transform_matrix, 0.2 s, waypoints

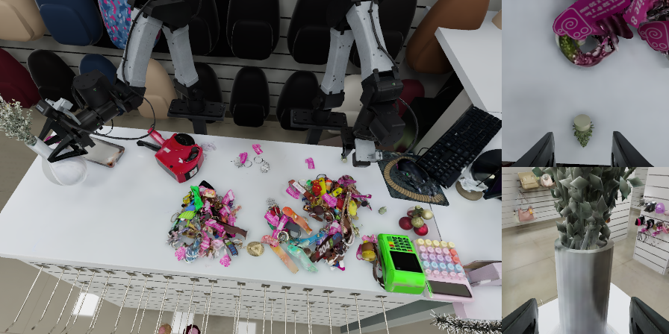R 384 -501 197, 82 -56 -9, -56 -83 0, 61. L 212 302 67, 7 1 -100, 6 -100 0, 38. Camera 766 3 748, -57 -1 -82, -8 100 4
right matrix: 0.072 -0.564 0.822 0.384 -0.047 -0.826 -0.562 -0.501 0.996 0.002 -0.086 0.197; gripper: 0.061
left matrix: 0.996 0.063 0.069 0.212 0.062 -0.998 0.006 0.302 0.069 -0.001 -0.998 0.067; gripper: 0.038

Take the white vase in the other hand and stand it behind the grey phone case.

right matrix: -0.003 -0.589 0.808 0.378 0.008 -0.808 -0.589 -0.507 1.000 0.005 0.007 0.177; gripper: 0.050
left matrix: 0.997 0.071 -0.009 0.192 0.071 -0.997 -0.007 0.298 -0.009 0.006 -1.000 0.056
